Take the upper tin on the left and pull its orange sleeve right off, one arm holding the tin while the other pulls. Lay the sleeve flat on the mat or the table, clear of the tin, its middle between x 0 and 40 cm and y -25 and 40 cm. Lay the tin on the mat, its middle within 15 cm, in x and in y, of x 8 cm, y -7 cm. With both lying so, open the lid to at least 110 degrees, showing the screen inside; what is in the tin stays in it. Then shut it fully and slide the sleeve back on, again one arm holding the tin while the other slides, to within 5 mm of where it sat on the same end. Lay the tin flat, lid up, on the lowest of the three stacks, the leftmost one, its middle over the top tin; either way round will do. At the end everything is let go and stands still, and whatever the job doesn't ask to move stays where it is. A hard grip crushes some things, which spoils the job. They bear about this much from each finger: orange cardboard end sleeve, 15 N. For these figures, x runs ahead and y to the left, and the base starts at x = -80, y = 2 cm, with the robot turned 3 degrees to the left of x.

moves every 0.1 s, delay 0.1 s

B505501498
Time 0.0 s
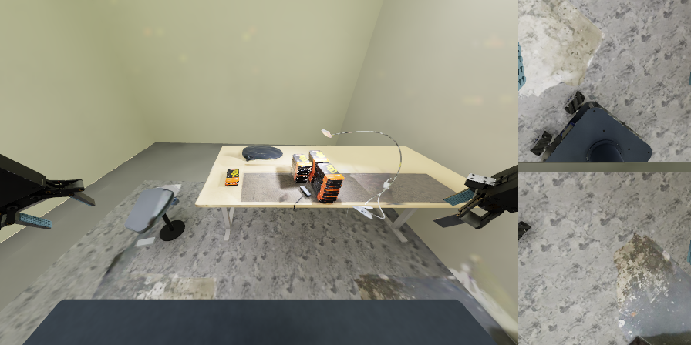C535 R624581313496595532579484559086 L375581317500595531576480562083 E500536

B510501498
B515502499
B518502499
B519503498
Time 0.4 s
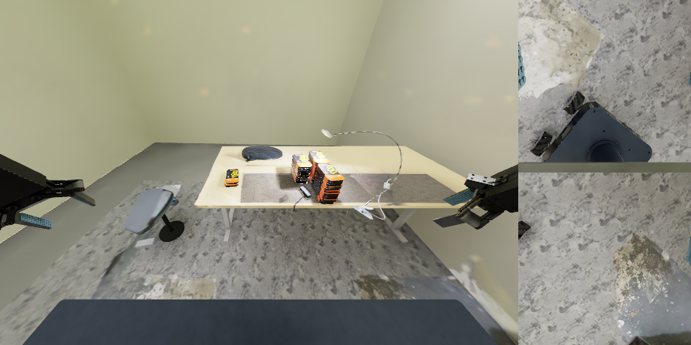C535 R624581314496595532579484559086 L375581317500595532576480561083 E500536

B519503498
B519503498
B519503498
B519503498
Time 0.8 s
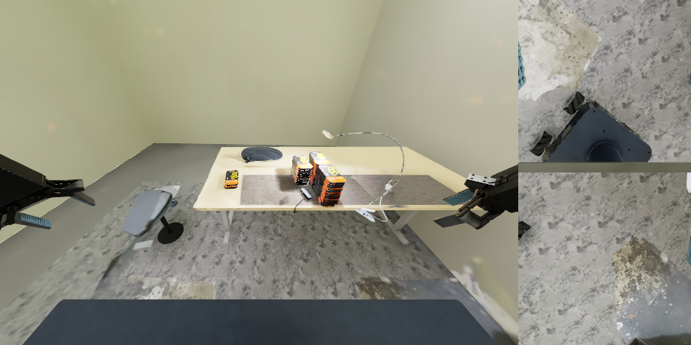C536 R623583314496595532578484560086 L374583314500595532575479562083 E500536

B518503498
B518503498
B518503499
B519503499
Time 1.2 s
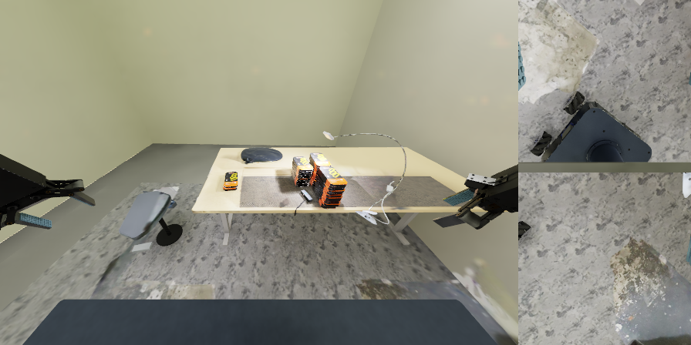C535 R623584318495595532578484561086 L374584317499595532575479563083 E500536

B519503498
B519503498
B519503498
B519503498
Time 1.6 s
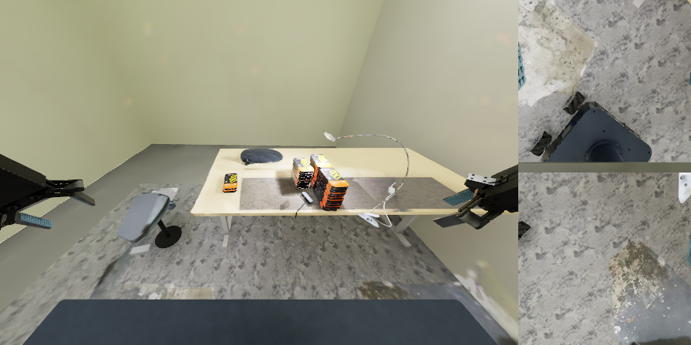C535 R623581318496595532578484560086 L374581317500595532575479563083 E500536

B519503498
B519503499
B519503499
B518503498
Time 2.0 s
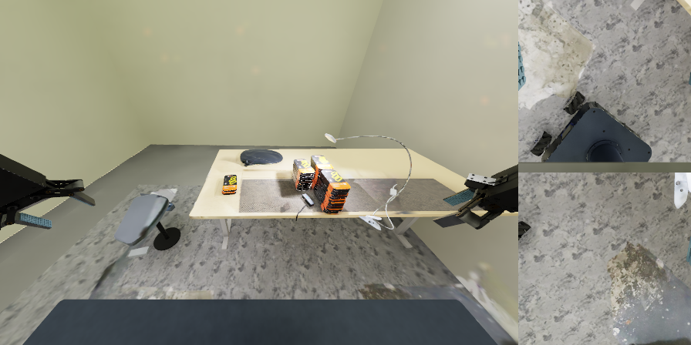C535 R623583318495595532578484560086 L374583317500595532575479563083 E500536

B518503498
B518503498
B519503498
B519503498
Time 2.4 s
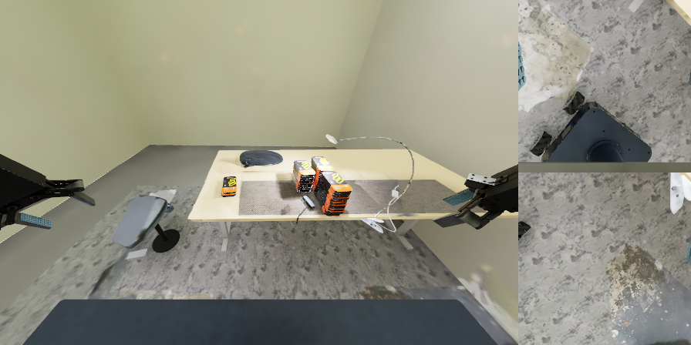C535 R629584316495595531577484561086 L380584312499595532574479564083 E500536

B519503499
B519503498
B519503498
B519503498
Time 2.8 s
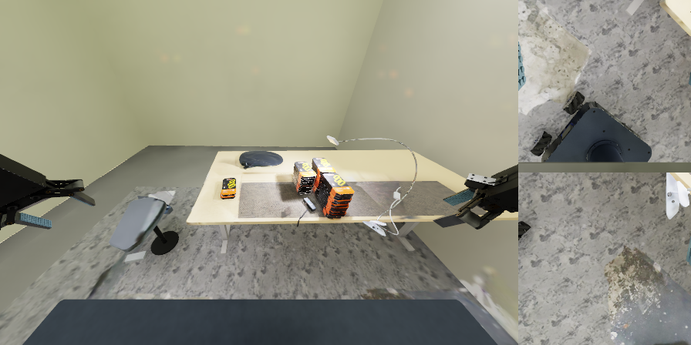C534 R625581317495595531577484561086 L376581314499595532574479563083 E500536

B519503499
B519503499
B518503498
B518503498
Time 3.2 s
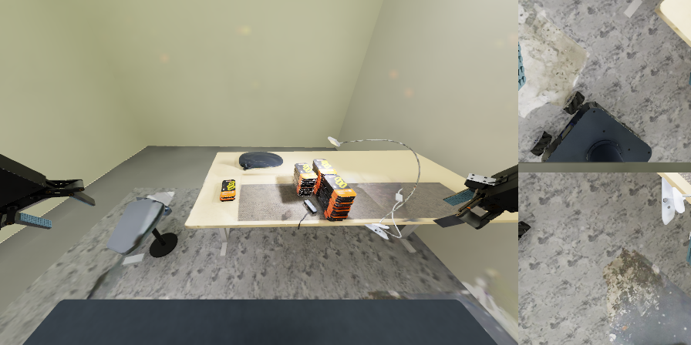C535 R623582317495595532578484561086 L374582315499595532575479563083 E500536

B518503498
B519503498
B519503499
B519503499
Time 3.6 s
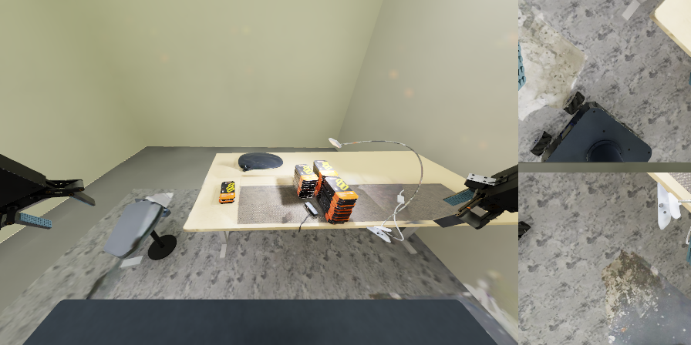C535 R625581321495595532578484560086 L375581320499595532575479563083 E500536

B519503498
B519503498
B519503498
B519503498
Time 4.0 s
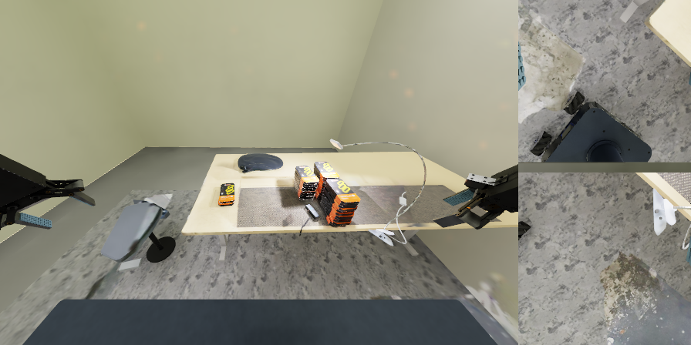C536 R625583318496595532578484560086 L375583318500595532575479562083 E500536

B518504499
B518504498
B518503498
B519503498
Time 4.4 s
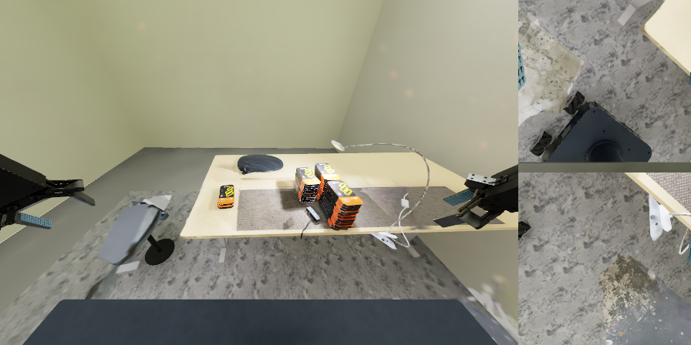C535 R620582317495595532578484561086 L371582315499595532575479563083 E500536

B519503498
B514503499
B509502500
hold
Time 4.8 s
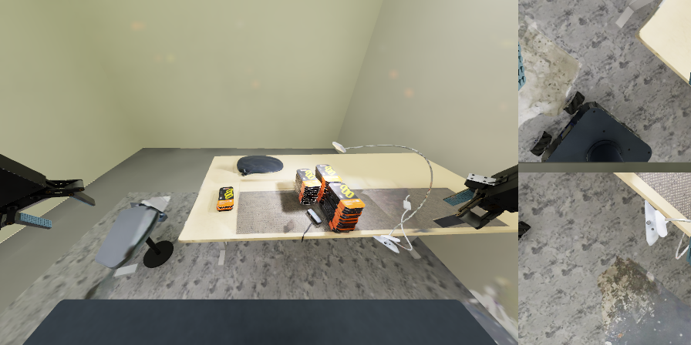C536 R625580315495595531578484561086 L376580312499595532575479563083 E500536

hold
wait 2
R484501510500501500493 L505505505500498495500
R469501520500503501493 L509509510500497491500
R456507525500504502488 L518516520499493483494
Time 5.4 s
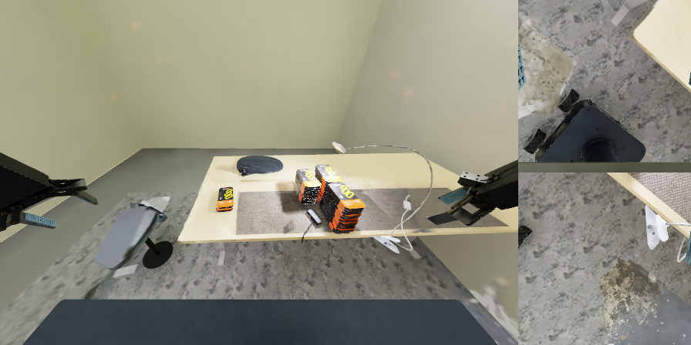C536 R621580317495595532579484559082 L377581314503595532573476564083 E500536

R447514529500504503493 L526522528499488476494
R441523530500505505491 L531526539498481469493
R439531530499508506494 L534528547497476464494
R439538529499509508490 L533529551496473464492
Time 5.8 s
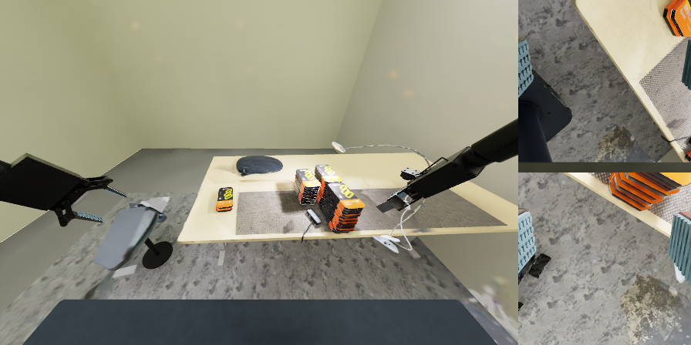C536 R598587330492594533586490550069 L389590328533588535541454579077 E500536

R442544527500510510494 L532527554495470465493
R445548527500512512490 L534528555492470466492
R447550526500513513495 L537528555491470467500
R449552527501514515491 L541527552489470467493
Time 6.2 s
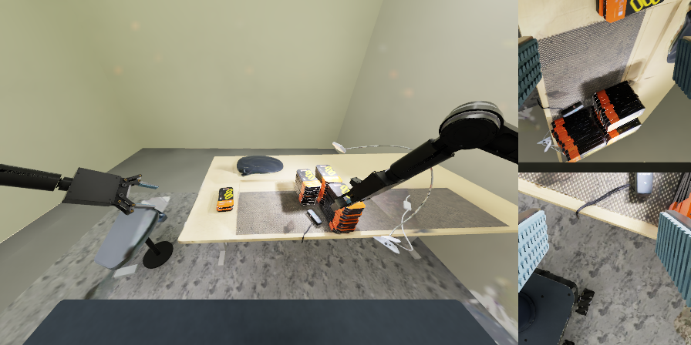C536 R573606343482592535594505533057 L404601352556566549476456587069 E500536

R451554527501515517494 L545523550488470466494
R451556528502517520490 L547523546487471465492
R452556529503518523494 L546523542486472465494
R454550526504516527500 L542523539485473466495
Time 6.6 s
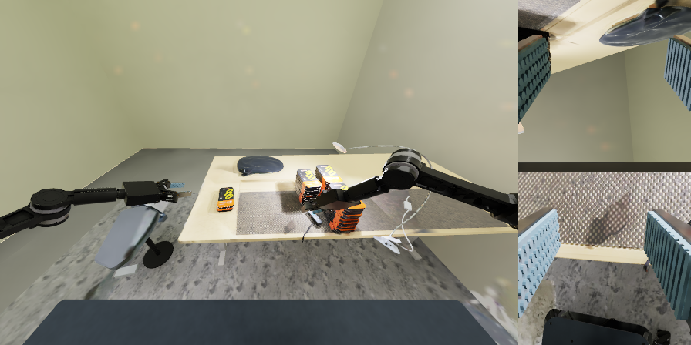C536 R551631356468583545594533507045 L422613375561545566427499568060 E500535

R455544524506515530500 L539521537484473466500
R454533512506511533500 L535524535482472467500
R453520502507505534500 L531525534481471467500
R454510482504495535500 L527528532481471470500
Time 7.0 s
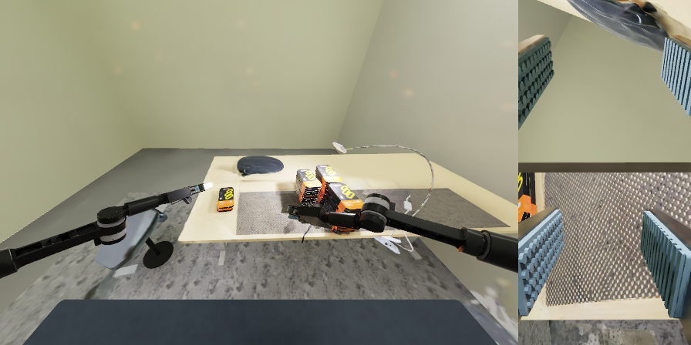C536 R531646365444556561568573494043 L437623392549535580420554526059 E500535

R456500469504487531500 L525531530481470472500
R473498476500491519500 L516516516489483485500
R476501463500482513500 L517519513488482486500
R483499469497485511500 L509515511491485489500
